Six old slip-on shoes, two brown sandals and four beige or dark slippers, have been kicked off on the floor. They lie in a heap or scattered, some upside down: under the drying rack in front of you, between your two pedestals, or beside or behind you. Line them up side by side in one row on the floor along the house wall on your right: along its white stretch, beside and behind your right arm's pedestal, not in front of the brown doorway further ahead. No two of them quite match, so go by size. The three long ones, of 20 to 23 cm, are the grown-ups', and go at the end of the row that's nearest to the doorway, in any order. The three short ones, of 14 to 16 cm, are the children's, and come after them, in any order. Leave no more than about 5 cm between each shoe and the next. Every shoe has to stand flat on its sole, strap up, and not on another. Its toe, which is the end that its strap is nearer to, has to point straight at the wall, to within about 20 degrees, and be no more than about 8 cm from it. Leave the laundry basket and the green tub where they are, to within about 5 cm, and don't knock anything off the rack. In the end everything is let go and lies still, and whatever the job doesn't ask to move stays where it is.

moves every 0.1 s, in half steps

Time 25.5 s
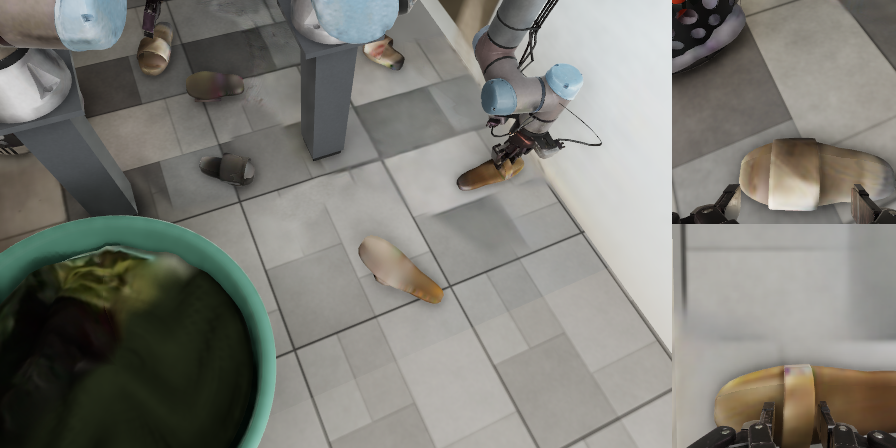C564 R631748415499600500407499464037 L387725504465594501504500600087

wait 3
R500478500 L490526504502502501500
R500456500 L482550507501504503500
R487412514504498502500 L468582508
R476376527507496503500 L458608506
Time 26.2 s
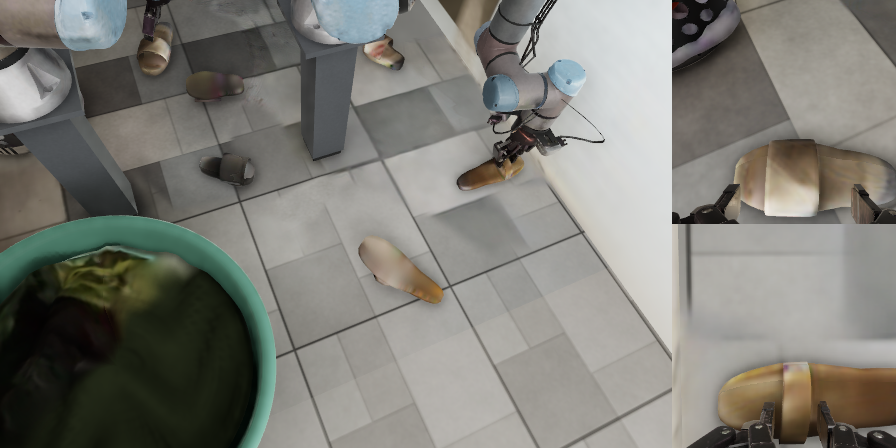C564 R631743415499600500407499464037 L385730505464593502505500600087

R442380571515488511512 L459608504
R415396609523480516512 L460602503
R393432646532474522524 L467582501
R380460671537470526524 L474566500
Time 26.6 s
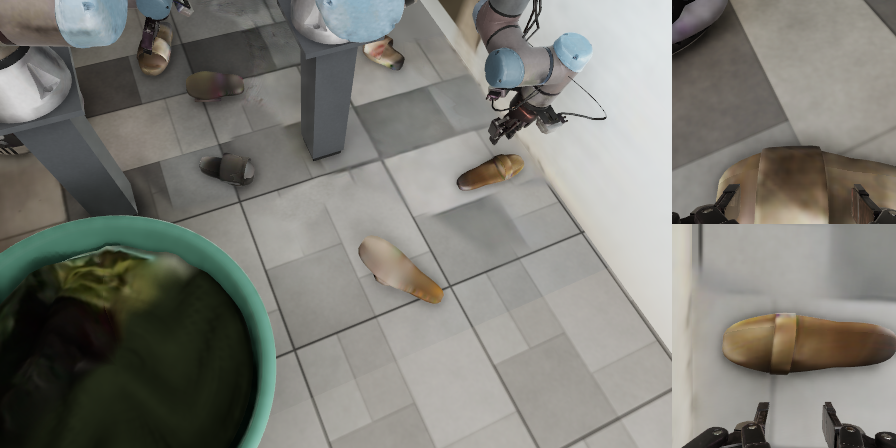C564 R622731426493599509409497458047 L381742506464593502505500600087

R375484684538468527528 L481548499
R373498692540468528524 L487538499
R373506694540466530527 L492524499
R370514695540466530524 L494512498
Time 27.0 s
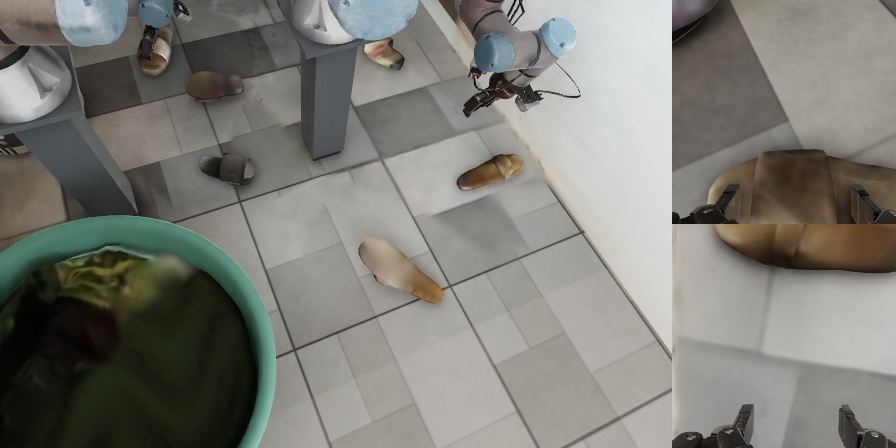C564 R607730449480595523416495445071 L379747506464593502505500600087

R370516695541466531515 L496504498500500500460
R368516694541466531512 L498496499500500500460
R370516695541466531500 L498494499500500500460
R374516696541466531500 L499490497
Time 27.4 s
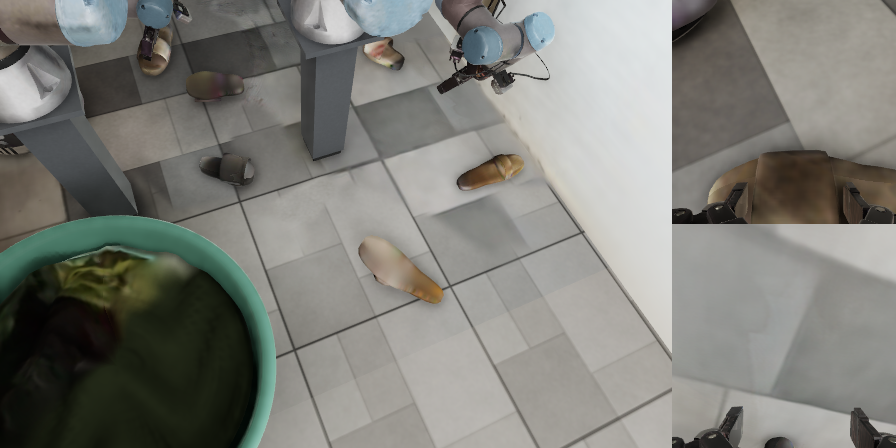C564 R592732473464587535426496433085 L379747506464593502505500600070

R384514688538466529500 L500488500500500500460
R393512676536468528500 L499486502500500500460
R412510645528474525500 L506468500500500500460
R428508619524478521500 L512450498500500500460
